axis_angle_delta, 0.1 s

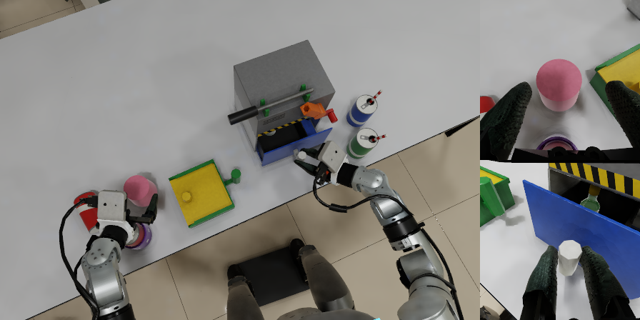R 365 -139 71, 70 58 -42, 64 -77 1, 21. L 387 249 117, 71 -33 -62, -41 -91 1, 74. Camera 175 81 869, 28 -10 -96, -33 -94 0

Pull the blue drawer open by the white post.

right position: -3.6 0.0 0.1; rotation: 0.48 0.81 0.35 0.4; gripper: 0.0
left rotation: 0.02 -0.30 0.95 0.1
